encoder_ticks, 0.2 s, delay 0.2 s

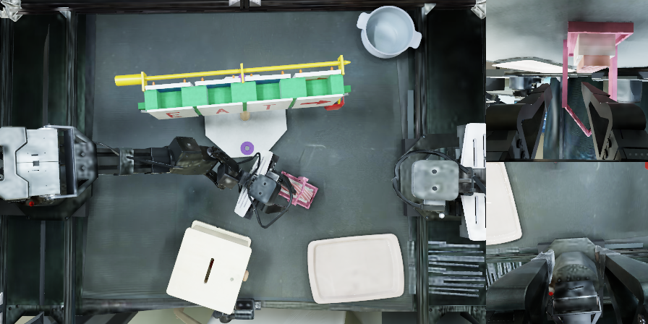R joints 2 -43 22 0 96 3, -5 -295 308, 0 23 -97, 100 -1 0, 37. L joints 6 30 19 56 -34 -37, -50 -101 63, -40 -81 -43, 90 -43 -2, 34. Camera 4 -9 862, 4 1 -100, 0 -100 -1
2067,1560,2298,2047,3141,2086,37,2111,2387,2261,2685,1664,1623,34

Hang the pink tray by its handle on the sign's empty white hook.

2067,1560,2298,2047,3141,2086,38,2103,2408,2235,2682,1673,1624,34
